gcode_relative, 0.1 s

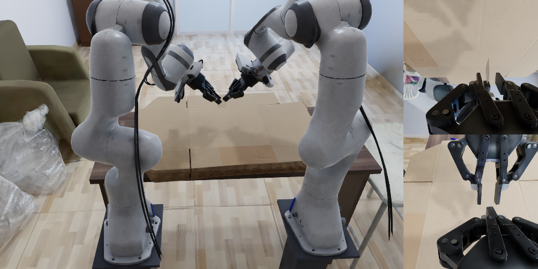R 514 -59 187, 0 71 -71, 100 1 0, 1. L 513 -24 182, 0 -70 -71, 100 0 0, 30. Camera -691 105 895, 80 -4 -60, -5 -100 0

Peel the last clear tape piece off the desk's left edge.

T1 G91 G1 X-2.6 Y-22.3 Z-1.6 A2.2 B2.1 C-2.2 S0.0
T2 G91 G1 X-2.5 Y23.8 Z0.4 A-2.5 B2.3 C2.5 S29.5
